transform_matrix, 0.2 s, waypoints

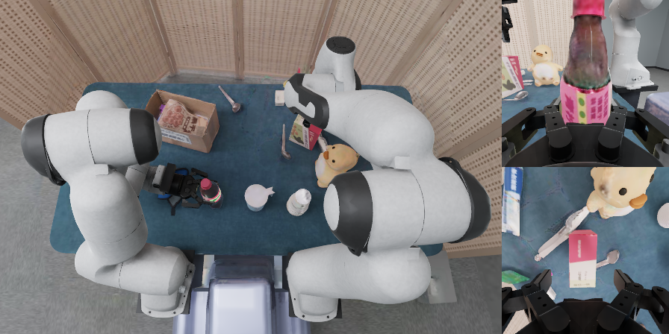R 505 -231 204, 0 0 -100, -89 46 0, 85. L 242 103 119, -17 -98 -11, -99 17 0, 55. Camera -15 -27 1081, 35 0 -94, 3 -100 1
right matrix: -0.458 -0.889 0.001 0.505 -0.889 0.458 -0.001 -0.231 0.000 -0.001 -1.000 0.204; gripper: 0.085
left matrix: -0.017 -0.985 -0.170 0.242 -0.108 0.171 -0.979 0.103 0.994 0.002 -0.110 0.119; gripper: 0.055

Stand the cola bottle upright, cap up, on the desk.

right matrix: -0.458 -0.889 0.001 0.505 -0.889 0.458 -0.002 -0.231 0.002 -0.002 -1.000 0.204
left matrix: -0.017 -0.985 -0.170 0.242 -0.114 0.171 -0.979 0.102 0.993 0.002 -0.115 0.116; gripper: 0.022
